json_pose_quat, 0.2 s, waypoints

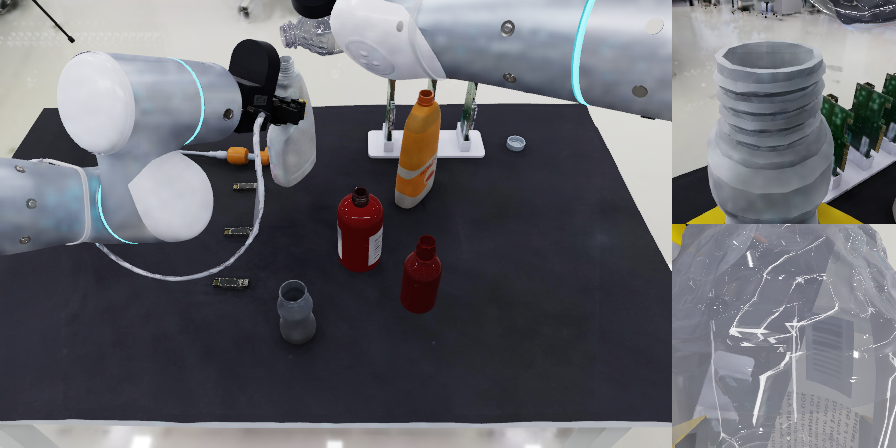R 855 -41 302, 52 -6 -85, 83 26 49, 73. L 816 67 195, 71 -48 -51, -57 -82 -1, 33. Camera 116 19 689, 67 -2 -75, -5 -100 -2
{"right": {"position": [0.855, -0.041, 0.302], "rotation": [0.234, 0.590, 0.759, 0.144], "gripper": 0.073}, "left": {"position": [0.816, 0.067, 0.195], "rotation": [0.143, 0.830, -0.261, 0.471], "gripper": 0.033}}

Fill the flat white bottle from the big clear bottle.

{"right": {"rotation": [0.235, 0.590, 0.759, 0.143], "gripper": 0.031}, "left": {"gripper": 0.000}}
